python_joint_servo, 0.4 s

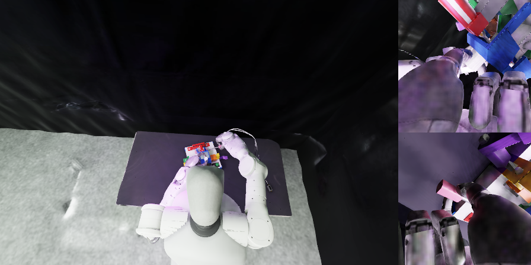R joints 97 -5 -55 39 -66 10 9, 600 -106 56, -12 -8 -99, -96 -23 14, 15, tips -37 -83 196, -34 -105 195, -18 -75 99, 1 -78 91, 19 -87 80. L joints 6 -14 66 105 -127 1 -17, 451 0 132, 39 -78 -49, 91 42 5, 18, tips -41 83 195, -40 109 195, -17 75 101, 3 76 93, 21 82 84. Camera -86 36 1324, 53 2 -85, 8 -100 2
right.servo_j([1.687, -0.083, -0.954, 0.685, -1.144, 0.171, 0.158])
right.gripper.move(0.015)
right.move_thumb(-0.037, -0.083, 0.196)
right.move_index(-0.034, -0.105, 0.195)
right.move_middle(-0.018, -0.075, 0.099)
right.move_ring(0.001, -0.078, 0.091)
right.move_little(0.019, -0.087, 0.080)
left.servo_j([0.112, -0.247, 1.144, 1.825, -2.217, 0.010, -0.294])
left.gripper.move(0.018)
left.move_thumb(-0.041, 0.083, 0.195)
left.move_index(-0.040, 0.109, 0.195)
left.move_middle(-0.017, 0.075, 0.101)
left.move_ring(0.003, 0.076, 0.093)
left.move_little(0.021, 0.082, 0.084)

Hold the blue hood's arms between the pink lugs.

right.servo_j([1.683, -0.085, -0.927, 0.695, -1.152, 0.175, 0.157])
right.gripper.move(0.009)
left.gripper.move(0.010)
left.move_thumb(-0.041, 0.082, 0.195)
left.move_index(-0.040, 0.110, 0.196)
